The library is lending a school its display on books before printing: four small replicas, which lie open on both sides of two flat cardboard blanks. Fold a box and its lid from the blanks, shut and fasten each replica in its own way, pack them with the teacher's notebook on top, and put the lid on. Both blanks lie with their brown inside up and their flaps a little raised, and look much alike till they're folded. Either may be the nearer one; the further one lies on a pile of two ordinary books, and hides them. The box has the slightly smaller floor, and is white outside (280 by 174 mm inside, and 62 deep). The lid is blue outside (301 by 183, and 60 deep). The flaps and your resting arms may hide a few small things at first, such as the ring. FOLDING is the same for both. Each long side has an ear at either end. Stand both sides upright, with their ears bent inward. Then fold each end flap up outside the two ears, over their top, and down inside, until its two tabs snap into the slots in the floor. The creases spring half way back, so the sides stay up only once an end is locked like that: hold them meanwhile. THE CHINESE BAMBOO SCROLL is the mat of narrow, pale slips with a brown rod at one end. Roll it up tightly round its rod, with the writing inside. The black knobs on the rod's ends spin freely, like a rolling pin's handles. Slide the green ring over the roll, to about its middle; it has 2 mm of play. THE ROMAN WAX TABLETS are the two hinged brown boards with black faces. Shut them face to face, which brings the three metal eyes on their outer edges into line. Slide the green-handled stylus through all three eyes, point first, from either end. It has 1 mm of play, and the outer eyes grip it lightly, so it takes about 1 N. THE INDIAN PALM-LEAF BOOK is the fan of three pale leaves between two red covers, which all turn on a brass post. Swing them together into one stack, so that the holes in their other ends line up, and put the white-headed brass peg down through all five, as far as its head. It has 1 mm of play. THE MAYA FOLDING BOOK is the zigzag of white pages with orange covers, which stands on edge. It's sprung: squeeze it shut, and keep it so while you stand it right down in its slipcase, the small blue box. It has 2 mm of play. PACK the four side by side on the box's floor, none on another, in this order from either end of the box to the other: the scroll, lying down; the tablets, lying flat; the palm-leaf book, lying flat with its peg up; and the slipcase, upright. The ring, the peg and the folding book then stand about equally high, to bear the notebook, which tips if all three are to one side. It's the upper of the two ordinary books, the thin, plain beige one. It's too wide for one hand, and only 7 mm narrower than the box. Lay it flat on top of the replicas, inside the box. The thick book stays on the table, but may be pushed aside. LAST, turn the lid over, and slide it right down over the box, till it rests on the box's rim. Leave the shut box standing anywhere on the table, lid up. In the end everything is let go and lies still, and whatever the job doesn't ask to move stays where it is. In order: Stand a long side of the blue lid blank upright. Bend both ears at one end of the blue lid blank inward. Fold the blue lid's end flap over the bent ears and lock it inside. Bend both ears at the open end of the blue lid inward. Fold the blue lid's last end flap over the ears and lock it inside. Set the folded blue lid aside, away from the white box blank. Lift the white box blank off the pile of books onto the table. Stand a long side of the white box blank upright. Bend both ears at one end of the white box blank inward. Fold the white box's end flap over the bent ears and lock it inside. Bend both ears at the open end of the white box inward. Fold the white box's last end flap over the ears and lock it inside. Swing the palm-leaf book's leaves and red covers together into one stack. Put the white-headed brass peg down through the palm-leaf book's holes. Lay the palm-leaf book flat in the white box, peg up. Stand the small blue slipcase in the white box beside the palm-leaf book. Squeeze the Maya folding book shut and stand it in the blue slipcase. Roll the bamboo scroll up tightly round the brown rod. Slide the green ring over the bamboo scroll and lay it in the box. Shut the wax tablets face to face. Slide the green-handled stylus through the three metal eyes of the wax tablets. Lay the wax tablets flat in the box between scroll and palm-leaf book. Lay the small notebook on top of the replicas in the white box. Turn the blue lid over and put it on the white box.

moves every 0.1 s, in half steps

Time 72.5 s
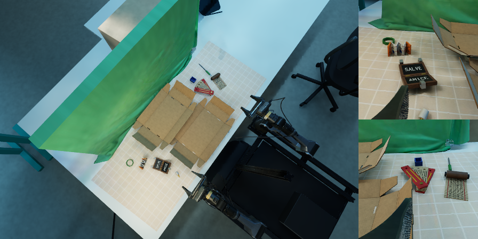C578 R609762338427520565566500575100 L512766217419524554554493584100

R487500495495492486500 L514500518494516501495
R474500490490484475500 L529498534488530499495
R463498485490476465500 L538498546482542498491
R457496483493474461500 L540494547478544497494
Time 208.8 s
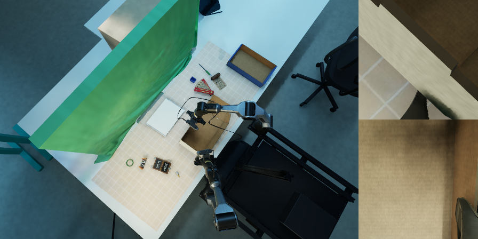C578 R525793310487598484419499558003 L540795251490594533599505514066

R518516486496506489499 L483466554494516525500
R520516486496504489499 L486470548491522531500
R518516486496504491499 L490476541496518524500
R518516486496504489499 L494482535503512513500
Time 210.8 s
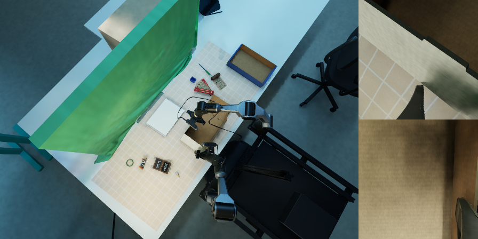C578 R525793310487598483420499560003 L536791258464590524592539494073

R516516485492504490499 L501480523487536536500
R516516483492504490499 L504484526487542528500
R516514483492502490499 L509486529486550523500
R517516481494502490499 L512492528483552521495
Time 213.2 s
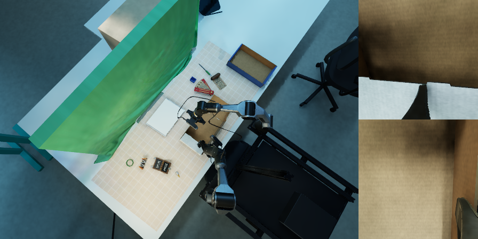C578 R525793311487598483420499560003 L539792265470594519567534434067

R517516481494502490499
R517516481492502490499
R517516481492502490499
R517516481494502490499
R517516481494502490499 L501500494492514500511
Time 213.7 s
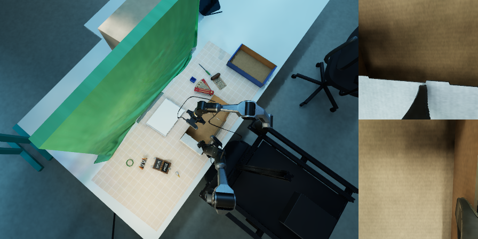C578 R525793311487598483420499560003 L539793265471594518567534434069

R517516481492502490499 L501500486483528502511
R517516481492502490499 L496498483480540507512
R517516481494502490499 L492496484481544512506
R517516481494502490499 L487496487484546515506
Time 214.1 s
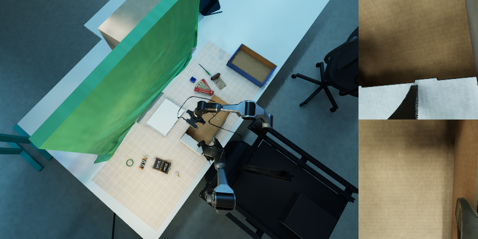C578 R525793311487598483420499560003 L539793262471595513552527419083

R517516481492502490499 L482494488488548518500
R517516481492502490499 L478494491489550520500
R517516481494502490499 L475492494493550521500
R517516481494502490499 L474492498495550521500
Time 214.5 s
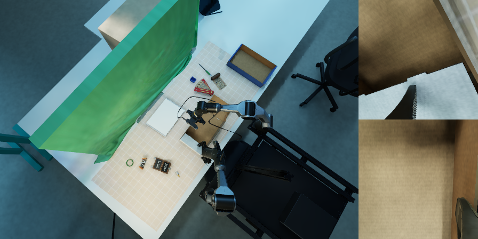C578 R525793311487598483420499560003 L537793259467593514531525408086

R517516481492502490499 L473492500495552519500
R519516482492502490499 L473492508497554520493
R519516482494502490499 L474490514500554518493
R517516481494502490499 L475490519500554516487
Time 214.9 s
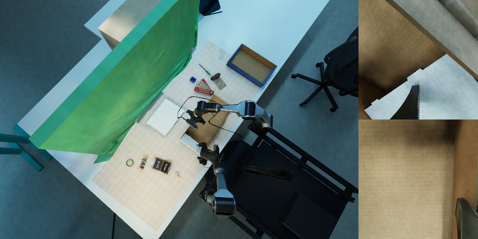C578 R525793311487598483420499560003 L533793259464591522500524403078

R517516481492502490499 L477490519500554516490
R517516481492502490499 L480490522503554515484
R519516482494502490499 L482490522505554515489
R517516481494502490499 L486488525507554512485
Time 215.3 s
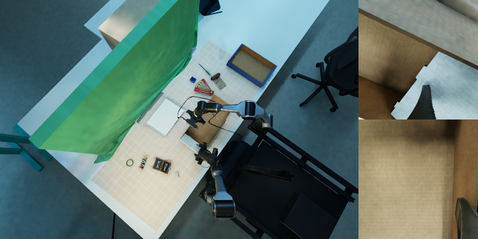C578 R525793311487598483420499560003 L530793262466588533472524407059

R517516481492502490499 L488490524508556510489
R519516482492502490499 L494490525511552507482
R519516482494502490499 L498492526513546505486
R517516481494502490499 L499502520495534511490
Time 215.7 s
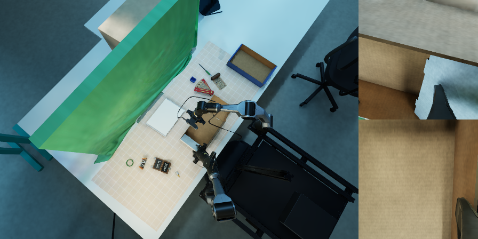C578 R525793311487598483420500560003 L528793264473586542449525418039

R519516482494502490499 L502506519481524518500
R519516482494502490499 L501510515474514521490
R519516482494502490499 L499512512473510520492
R517516481494502490499 L500508510479508518495
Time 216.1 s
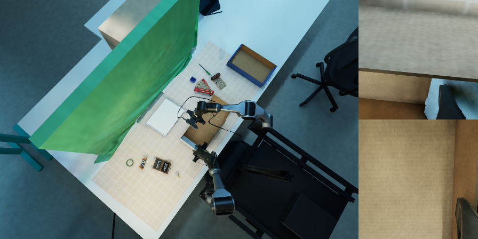C578 R525793311487598483420500560003 L528795264468589532443509418029

R517514481494502490499 L498506508487508513483
R519516482494502490499 L495506505491506510483
R519516482494502490499 L495504505494506507490
R519516482494502490499 L499500512499506504500
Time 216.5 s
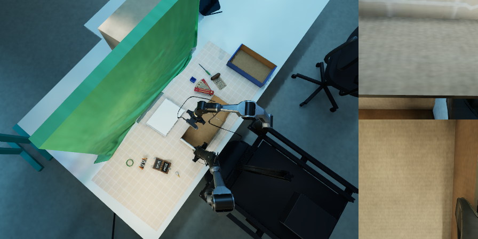C578 R525793311487598483420500560003 L527796262464590527442501418014

R517516481494502490499 L501500513499506504500
R517516481494502490499 L501500513499506504486
R519516482494502490499 L501500513499506504486
R519516482494502490499 L503500515501506502491
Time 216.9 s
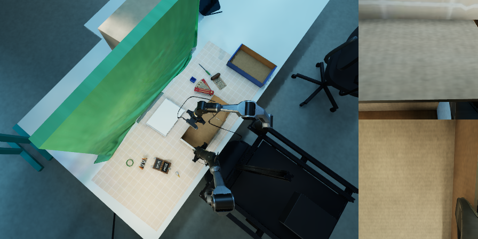C578 R525793311487598483420500560003 L527796262463589526441499419009

R519516482494502490499 L503500515504504501492
R517514481494502490499 L503500515504502501492
R517516481494502490499 L501500513502502500492
R519516482494502490499 L501500513
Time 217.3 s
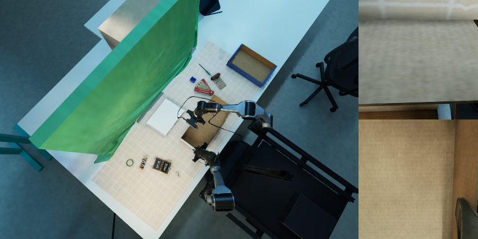C578 R525793311487598483420500560003 L527796262463589526441498420009

R519516482494502490499 L501498513
R519516482494502490499 L501498513
R517516481494502490499 L501500513
R517516481494502490499 L501500513
R519516482494502490499 L501500513
R519516482494502490499 L501498513
R519516482494502490499 L501498513
R517516481494502490499 L501500513
R517516481494502490499 L501500513
R519516482494502490499 L501500513
R519516482494502490499 L501500513
R519516482494502490499 L501500513
R506508493493502494525 L501500513
R495502503495504497525 L501498513
R497498503496502499517 L502500511
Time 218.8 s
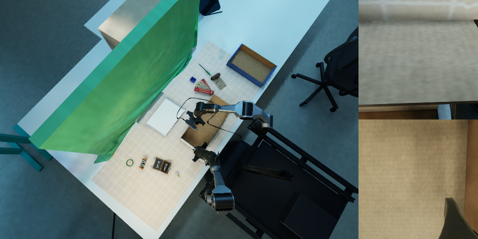C578 R526799310491598481421505561025 L527796262463589525441498420009

R491470504 L502500509
R489428504501500515500 L502500509
R491398502501500521500 L502500509
R494380507501504523500 L484498490
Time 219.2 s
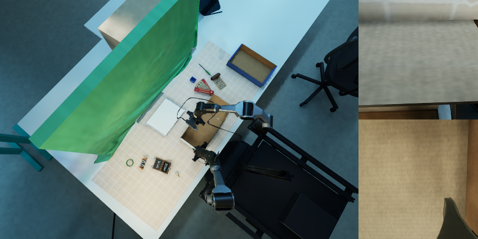C578 R526796310489598481421503562026 L526796263463589526440498420009

R499376512501508523500 L468498472502502499492
R505396522500524516500 L455498456502504499492
R511416529498536510500 L448496442500506500492
R516434537497544503500 L461498449
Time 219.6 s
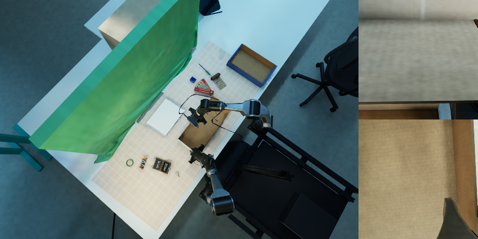C578 R527786311482597482430500572026 L520796259465589530438502422009

R516444543498548501500 L479496466
R517448547500548502500 L494496482498500501522
R517452547500548502500 L499496485498500501522
R515452549499548504500 L501486488507484496517
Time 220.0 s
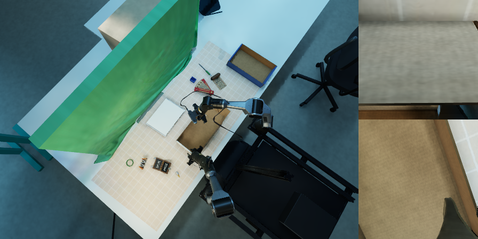C578 R530785316482597484452505588026 L519796257465589529438501422028

R513452548499548504500 L502474490514470491500
R513452550501548504494 L501466496522460487500
R515452551501546504494 L501462496524456485500
R515454549501546504493 L500460500527456484500
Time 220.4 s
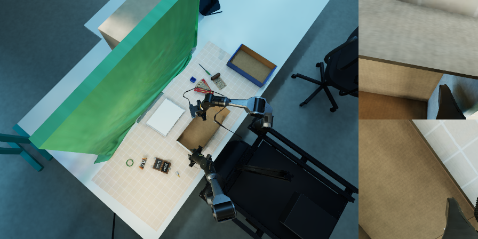C578 R532784321482598487474508596021 L520793257465588531452512413030

R515454549501548506500 L500458502527454484500
R515454549501548506494 L501456506527454482500
R515452551501548506500 L500454508527454482500
R515452551501548506494 L501454513527456480500
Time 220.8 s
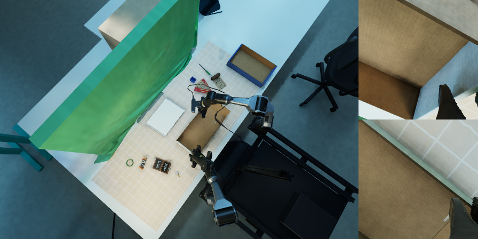C578 R535784328482598491504510599014 L520788257466587535478529407030

R515454551502548507500 L503456515527456480500
R515454549502548507500 L505460522526456477500
R515454549502548507500 L506462528524456475500
R515454549502548509500 L509468533523456475500
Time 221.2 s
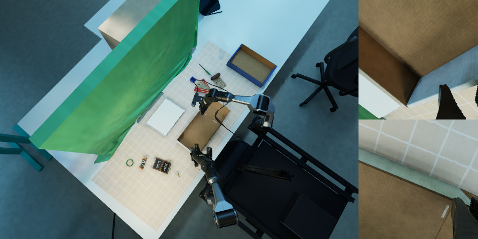C578 R538784333482598494528511595011 L521784260467587537501539408030

R517454551502548509500 L510476535519454472500
R517454551502548509490 L510486535515454471495
R517454551502548509490 L514494536513456470495
R510454537504532509500 L514496536511456470492
